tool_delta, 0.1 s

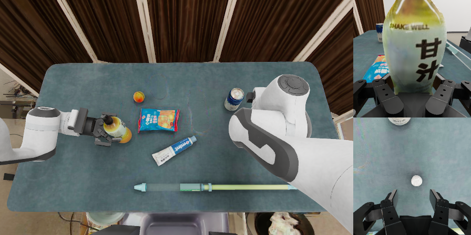R 269 725 237, 1 100 -2, 100 -2 -8, 54. L -233 775 254, 96 25 -9, -9 1 -100, 57. Camera 859, -1 93 38, 100 1 0

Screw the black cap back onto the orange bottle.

R494505514502502494501 L496499501500500500462
